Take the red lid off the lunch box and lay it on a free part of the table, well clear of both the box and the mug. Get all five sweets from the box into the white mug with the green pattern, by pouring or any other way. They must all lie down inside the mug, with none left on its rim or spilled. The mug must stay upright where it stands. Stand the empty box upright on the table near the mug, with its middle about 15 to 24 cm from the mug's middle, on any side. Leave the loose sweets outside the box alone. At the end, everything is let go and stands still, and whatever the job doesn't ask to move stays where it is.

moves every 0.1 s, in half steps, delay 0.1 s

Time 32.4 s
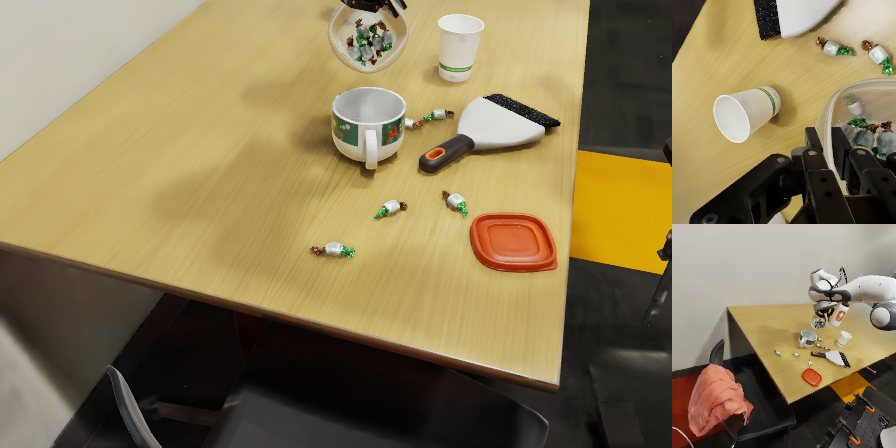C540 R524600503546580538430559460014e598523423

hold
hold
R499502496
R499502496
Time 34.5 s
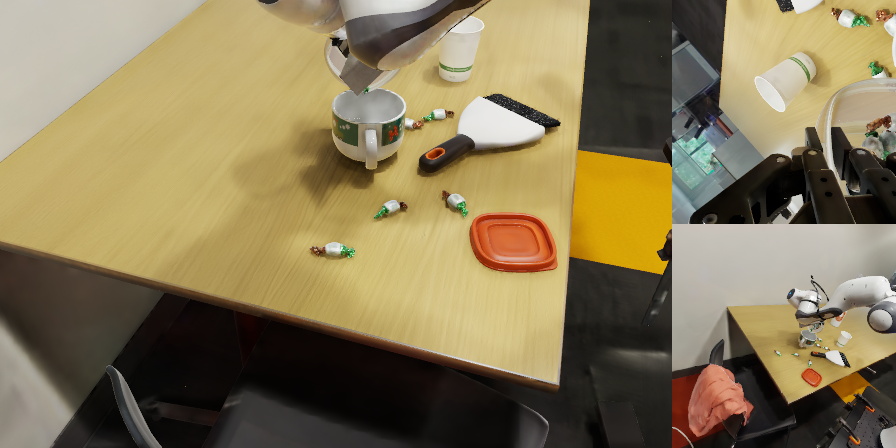C540 R523603488547549574430571498014e593518403

R513498477540498499490
R512498478540500499490
R510498486530500498490
R509496490528500497490
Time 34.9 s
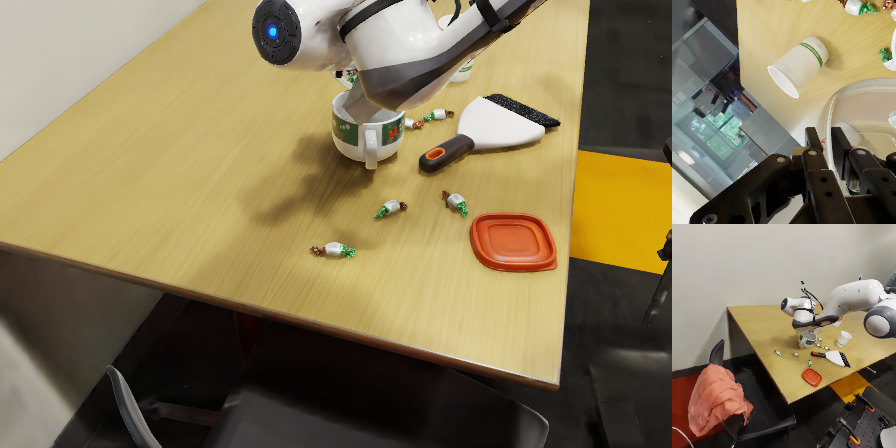C540 R524603484546536581429570509014e592520397

R507494491528500497490
R506492493528500497490
R503494490530500498490
R501496488530500498490
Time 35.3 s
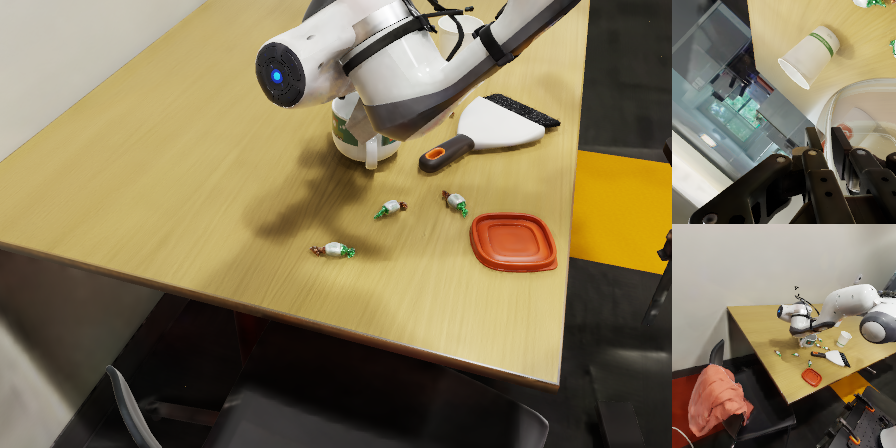C540 R525604481546526585429568517014e591523394

R499498489530500498490
R495496495521500498490
R494494500515500498490
R493490504509500498490
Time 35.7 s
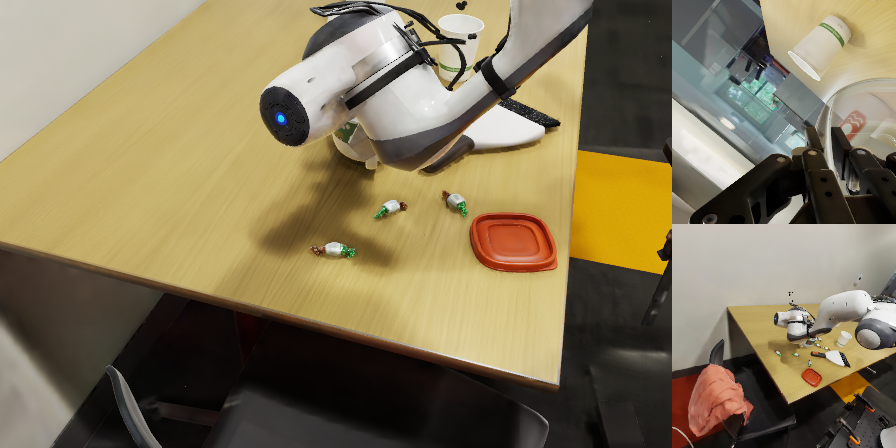C540 R525605479546517587429567524014e590527391

R494488507506500500490
R496488507
R496488505
R497492503
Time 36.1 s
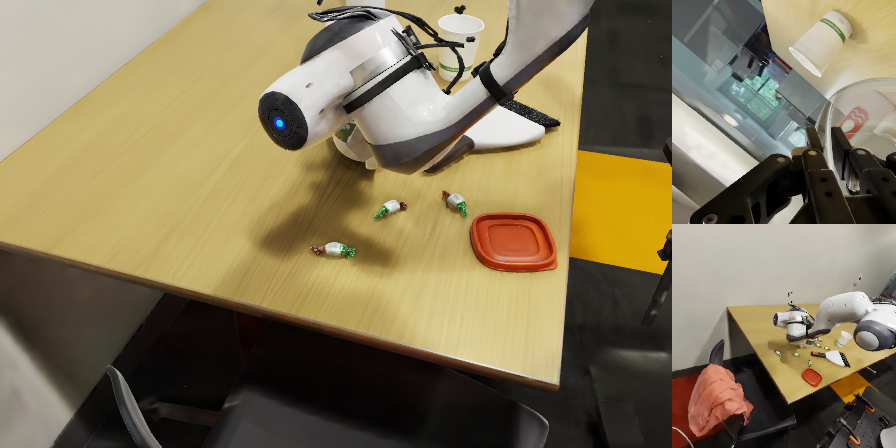C540 R525604480546516588429566525014e589529390

hold
hold
R501504498
R502502499
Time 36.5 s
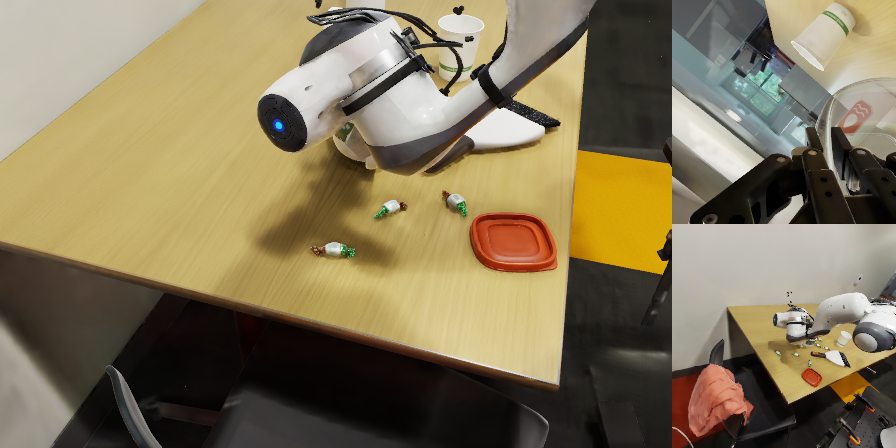C540 R524604480545513588429565526014e589530390

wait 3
R502502499
R502502499
hold
hold
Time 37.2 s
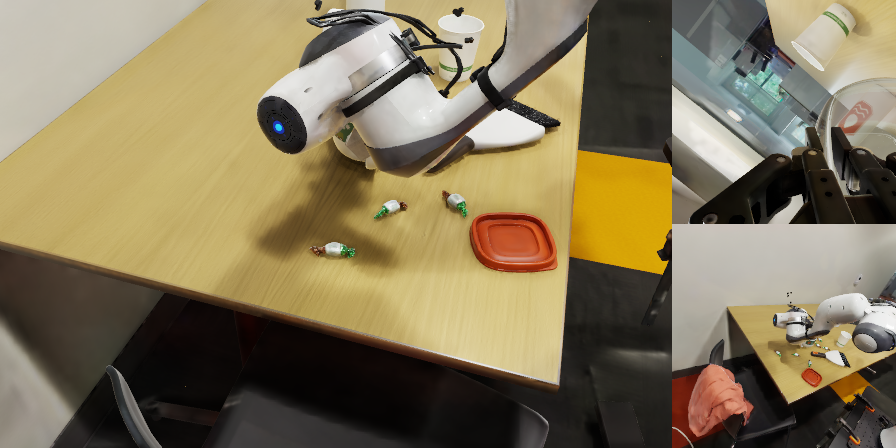C540 R524604480546514588429566527014e589530390

hold
hold
R497492489490504506490
R491484479480508511490
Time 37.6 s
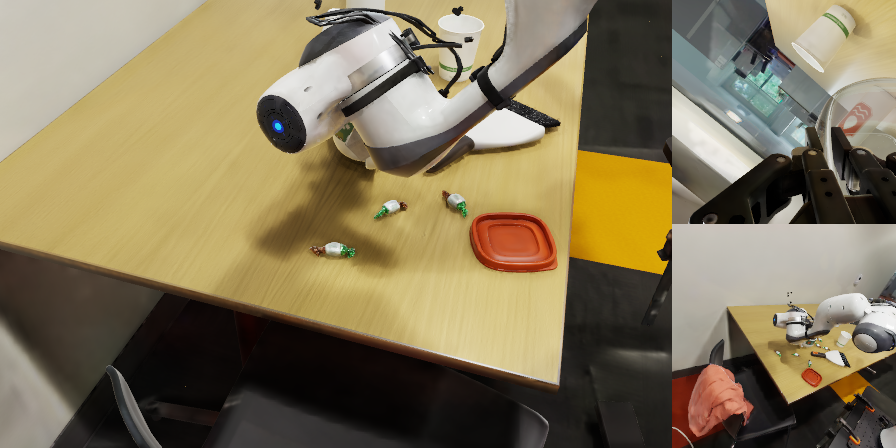C540 R524604480546514588429566526014e589529390

R484476467467512520490
R479472457458516526490
R476476450451516528490
R477482448448518529490
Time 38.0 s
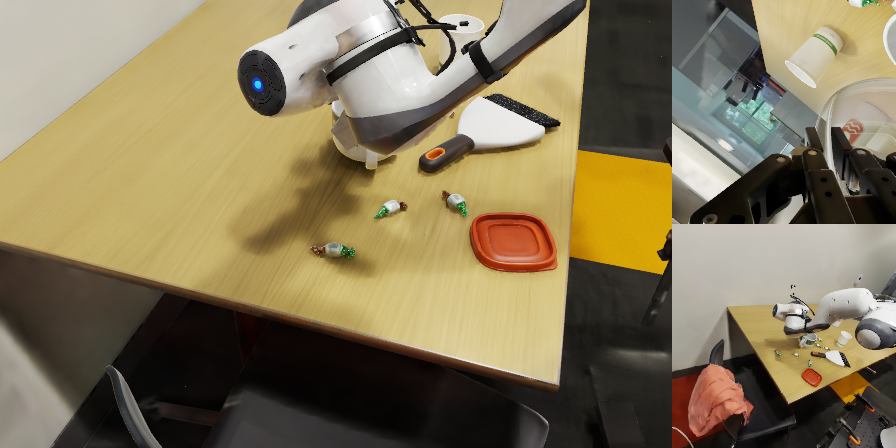C540 R522601475549529582426563522014e590525391

R477492448448518529490
R477500448450518530490
R477506448451516528490
R475510447451516528490
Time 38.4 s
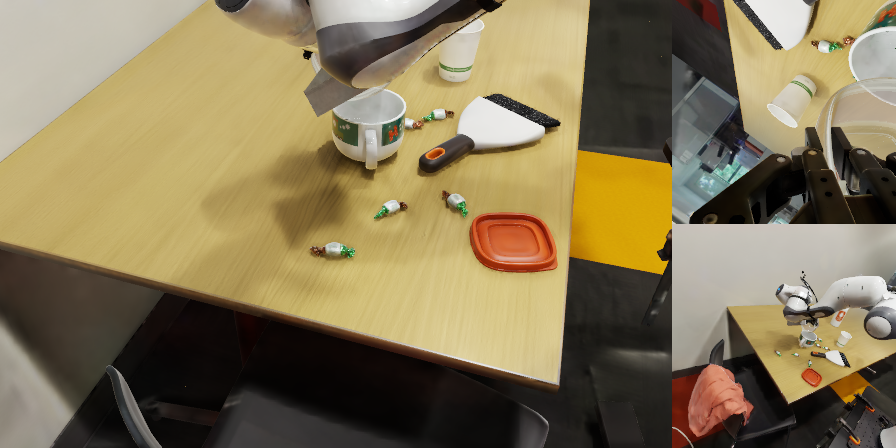C540 R518599467550555567419557514014e592518395

R475514447450516530490
R473514449452516530490
R470516452452516532490
R470518452452516532490
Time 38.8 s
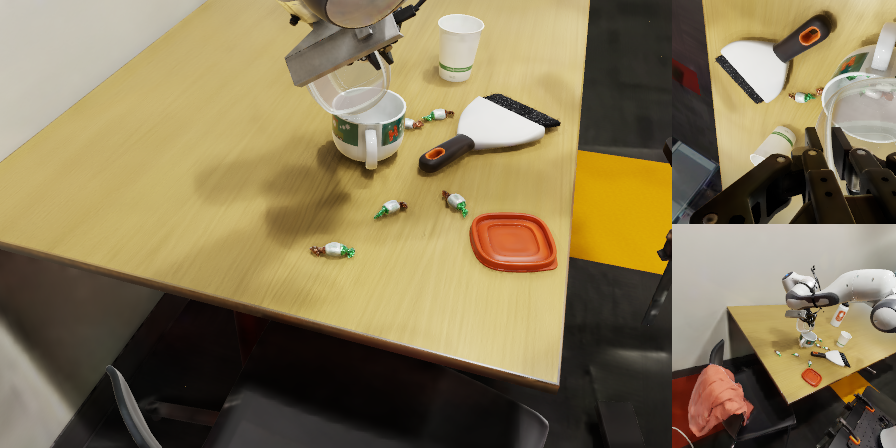C540 R515601459547575546413549509014e594514401

R470520452452516532490
R473522453454518531490
R476526452454518531490
R480528451454518531490
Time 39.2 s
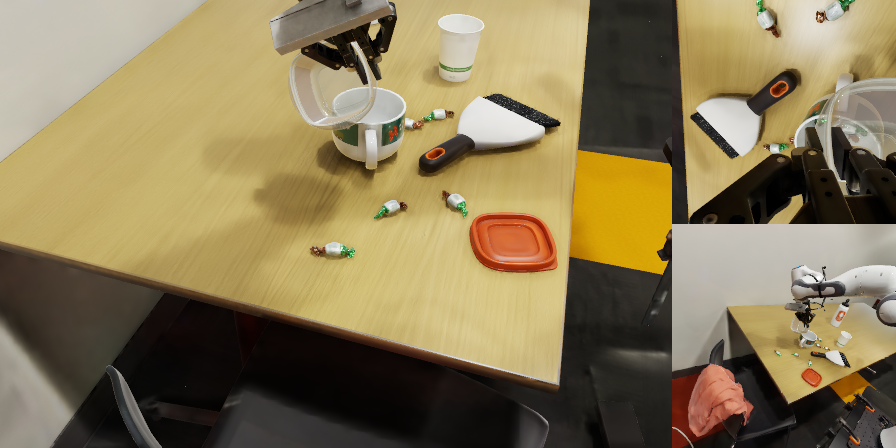C540 R510604451537591519407536507014e597511408

R484530452454518531490
R489530451455518529490
R491532452455518529490
R493534450455520529490
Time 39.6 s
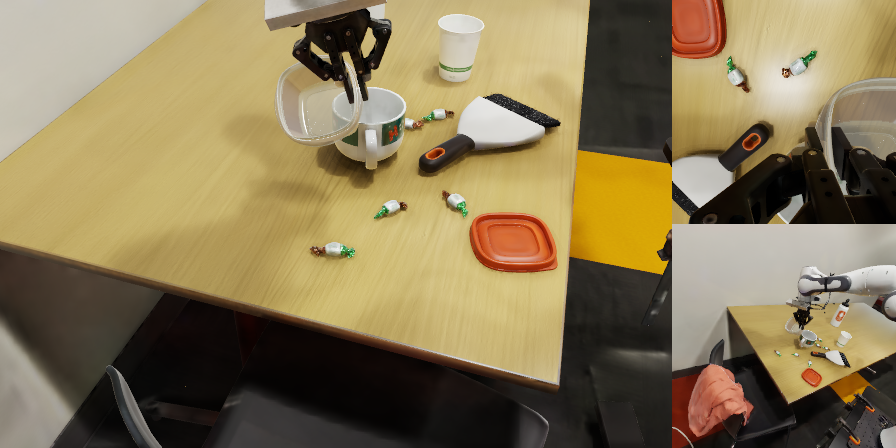C540 R506608445526597497404526507014e599509413

R494536453455520529490
R498538454455520529490
R499542458455520527490
R501544459455520527490
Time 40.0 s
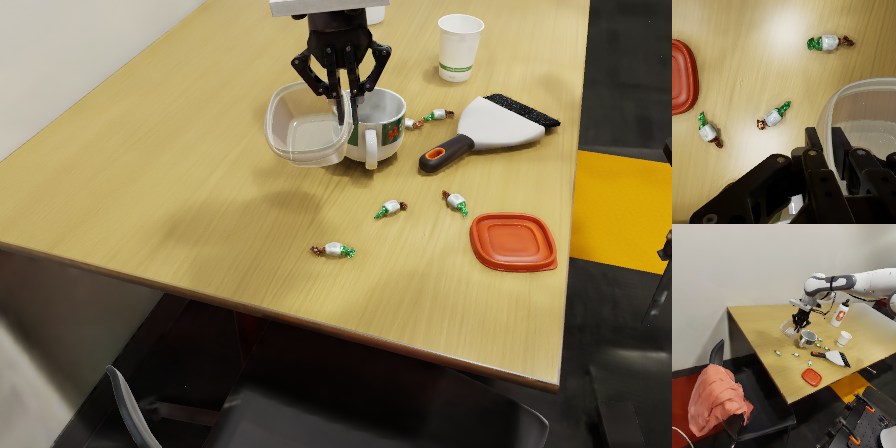C540 R503614439511595472402514511014e602508420

R502548463455520527490
R501554465455520527490
R500560471457522528490
R499566475458522526490
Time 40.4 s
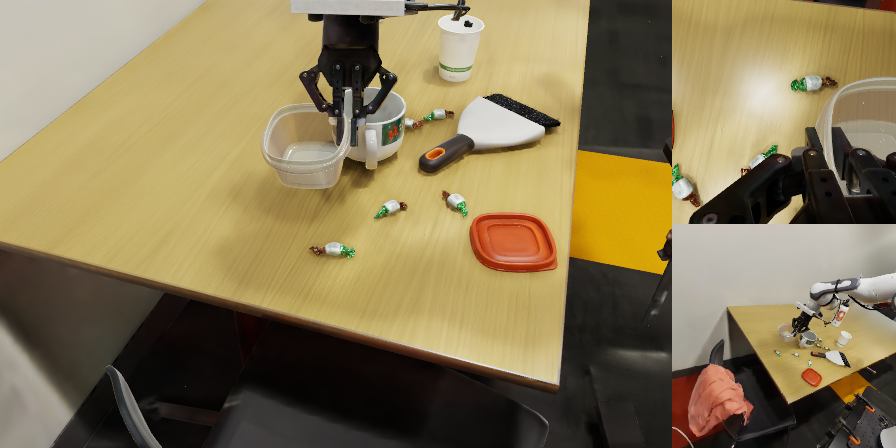C540 R502620435495586449402504517014e605510428

R501550482470516519490
R500548485480512511490
R497542487490508506490e497520510
R494538484495508503490e494516500
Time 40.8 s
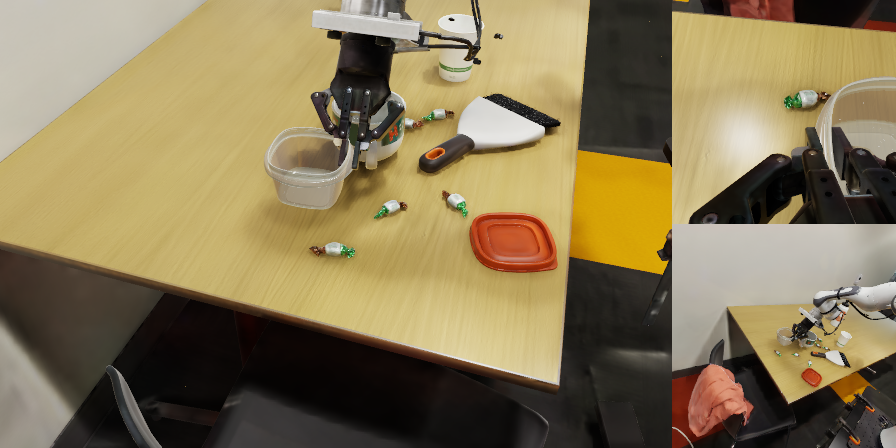C540 R503628433484576437403498523014e607514435

R494536486499506502490
R496534493
R497532495
R499532498
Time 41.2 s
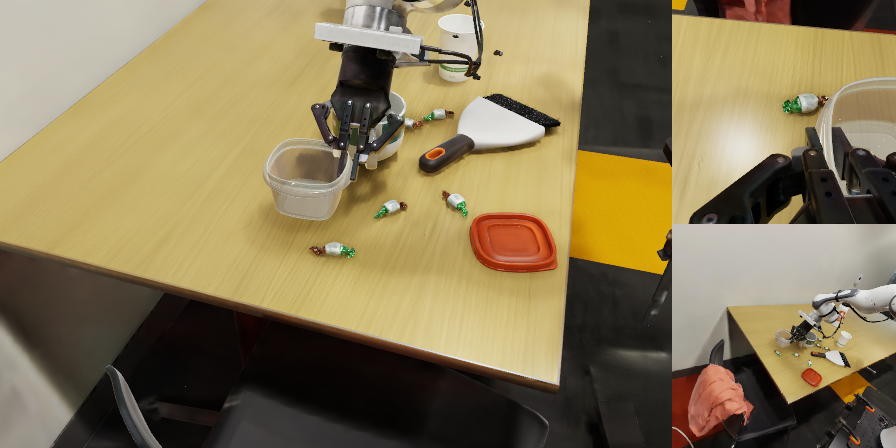C540 R502631432482574435403497524014e607517435

R498530499
R496528499
R496526499
R496524501
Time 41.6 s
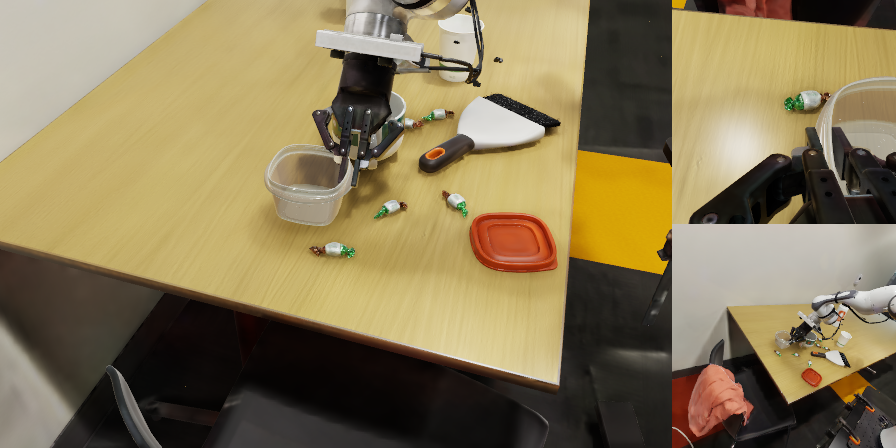C540 R503633431482574435403497524014e606518436

R494522500
R494520500
R494520500
R494518500
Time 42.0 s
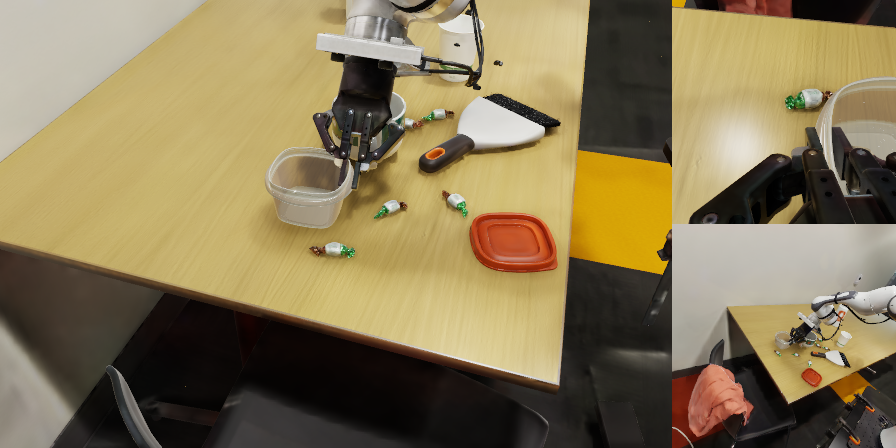C540 R503634431482574435403497524014e606518436

R494516500
R494516500
R494516500
R496514501
R498510499
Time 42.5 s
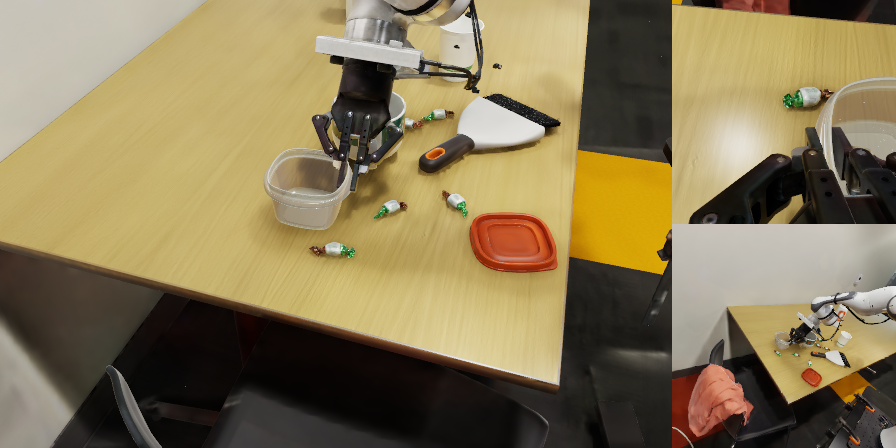C540 R502635431481574436403496524014e606519436

R499506502
R501504502
R501504502
R501504502
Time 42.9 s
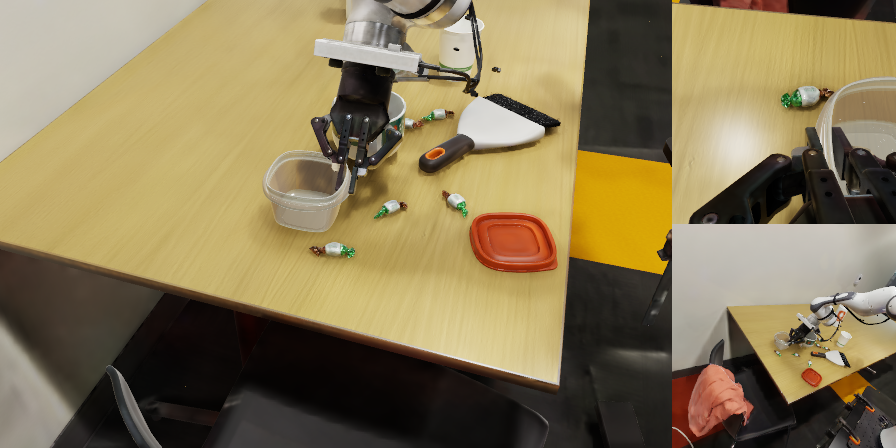C540 R502636431481574436403496525014e606519435

R501504502
R501504502
R503504503
R503504503
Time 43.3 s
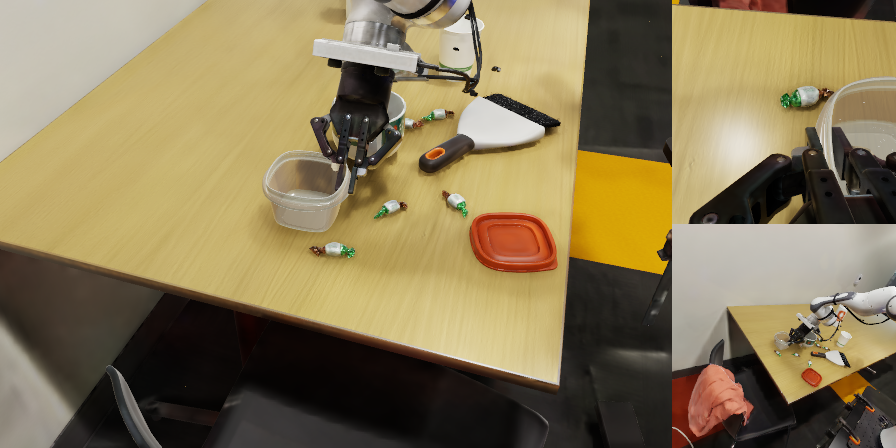C540 R502636431481575436403497526014e606519435

R503504503
R503504503
R503504503500500500529
R503504503500500500529
R503502503500500500528
R499496496498500499519
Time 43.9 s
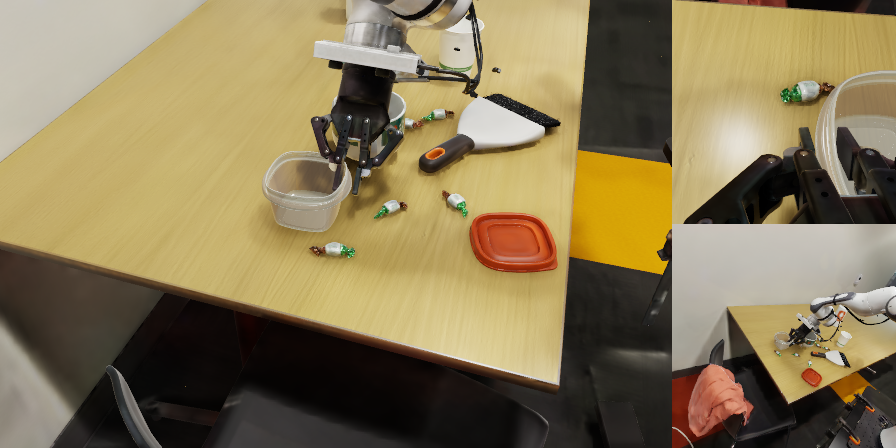C540 R503638432481575437404498527033e605519435

R496488491498498501509
R494486492
R496486493
R498488493
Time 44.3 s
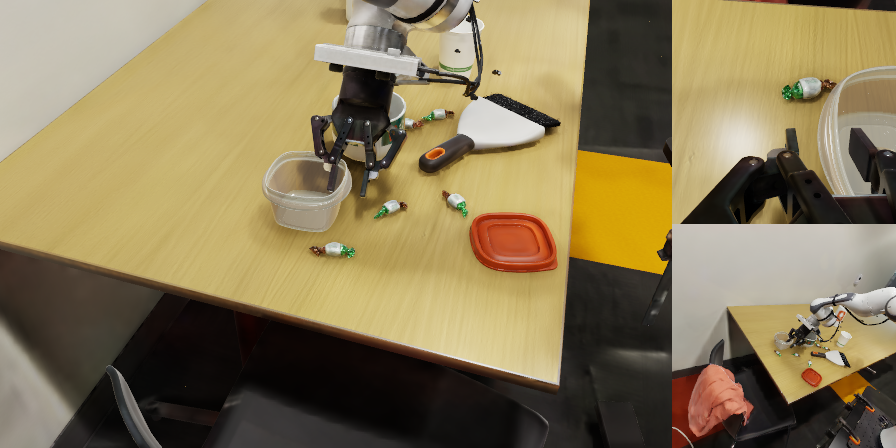C540 R502638432481575437404497526042e605520435

R501490496
R503492497
R504494499
R506494500
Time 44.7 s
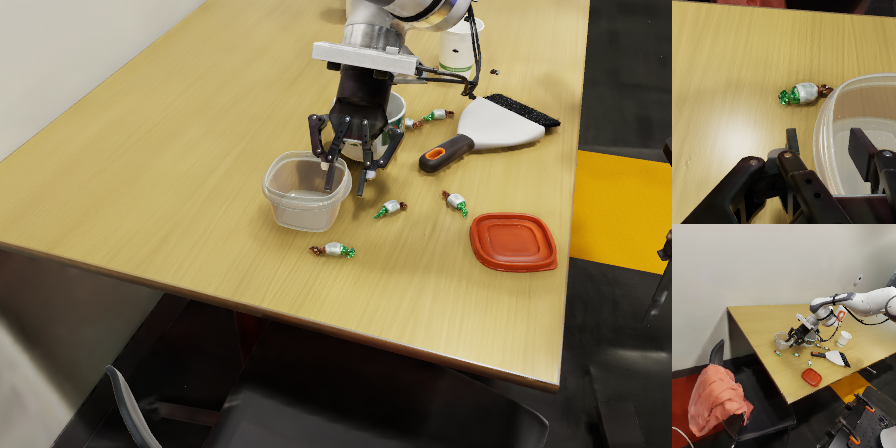C540 R501637431480575437404497526042e605519435

R509474513
R514452525
R517414538
R521386545
R522372541
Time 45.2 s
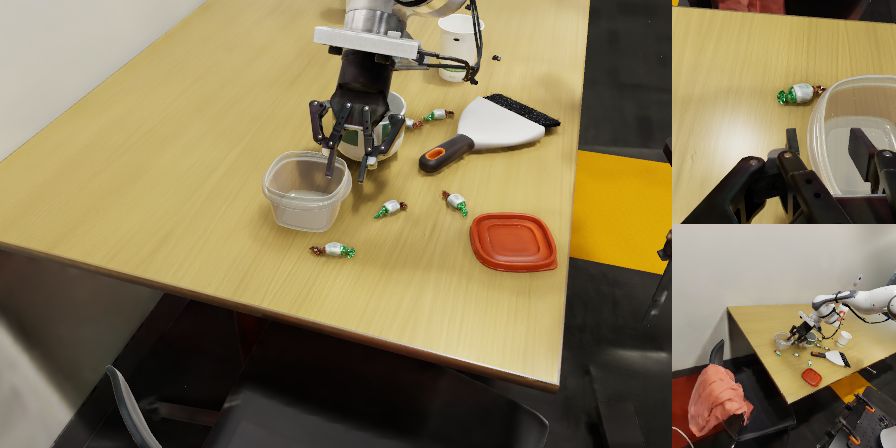C540 R502631435480574436404496526042e607517436

R523370536
R524412519
R523454506
R524492496502500494500
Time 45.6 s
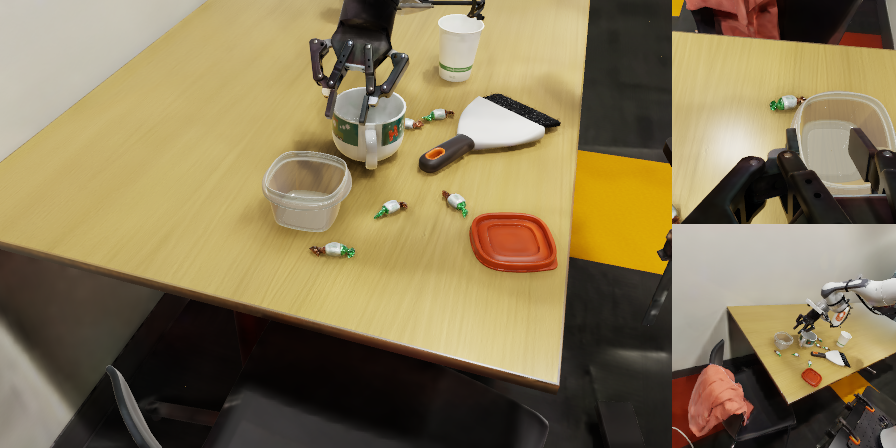C540 R502612441479573436404495526042e611509436

R523512492502500494500
R521514493502500494500
R517510498
R512506501
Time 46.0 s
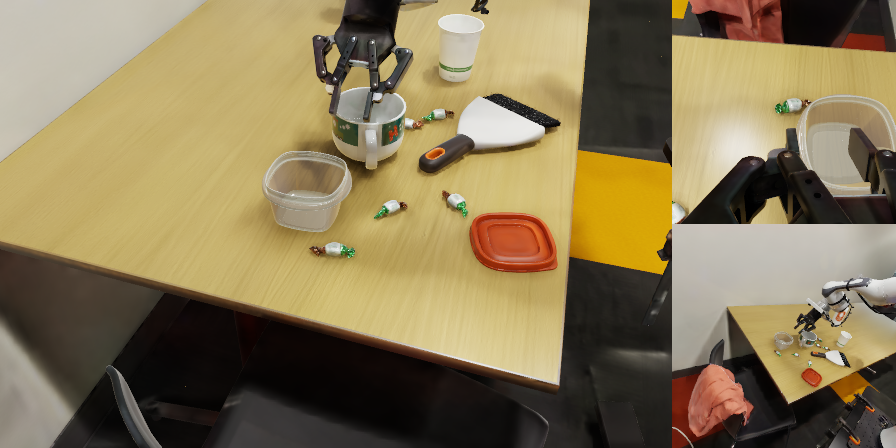C540 R503612440480573435403497526042e612507436

R509502505
R505498505
R501498504
hold
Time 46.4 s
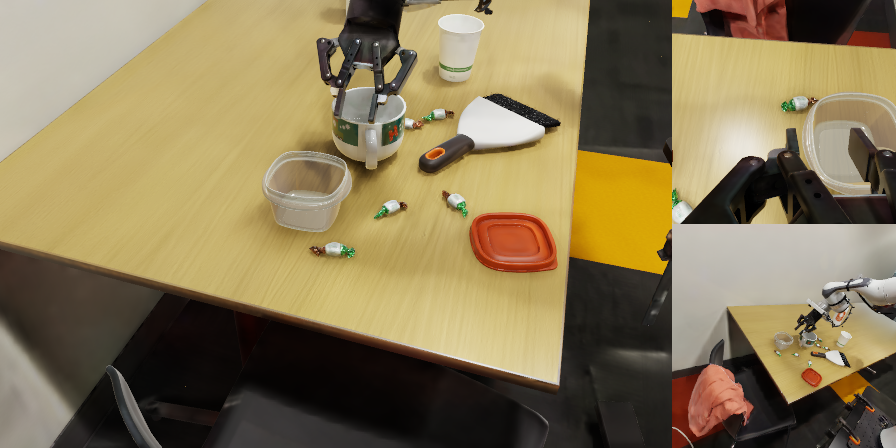C540 R505612440481574435403498526042e612507436

hold
R498504501
R498504501
R498504499
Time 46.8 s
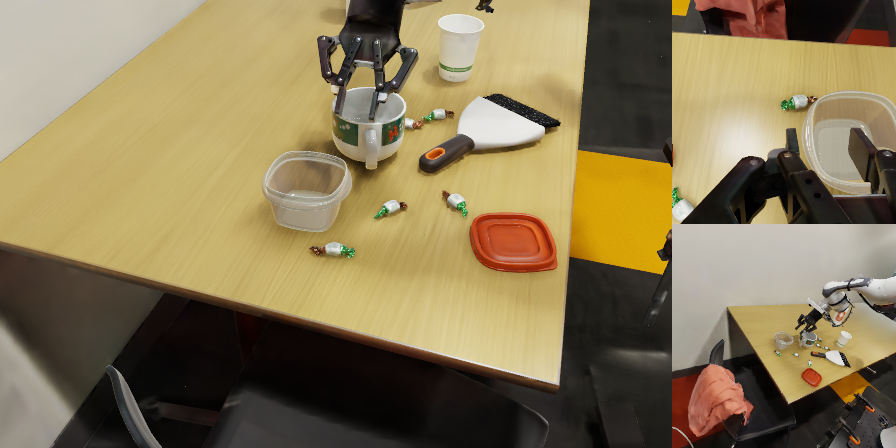C540 R505612440481574436404498526042e613506436

hold
hold
hold
hold
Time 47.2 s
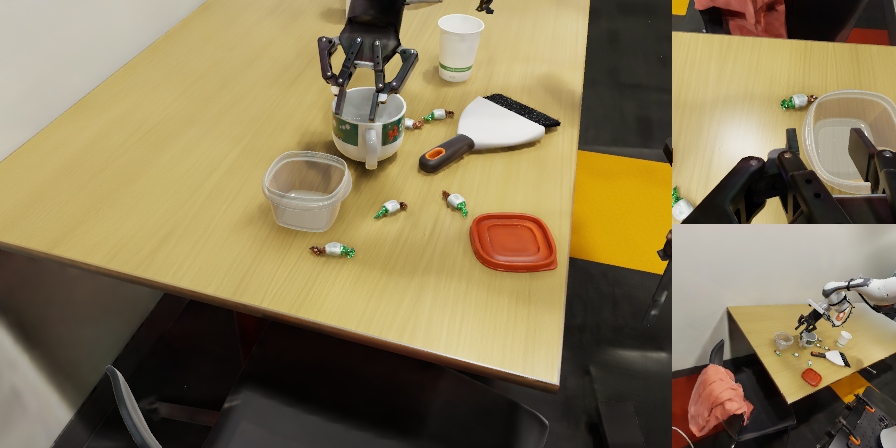C540 R505612440481574436404497526042e613506436

hold
hold
hold
hold
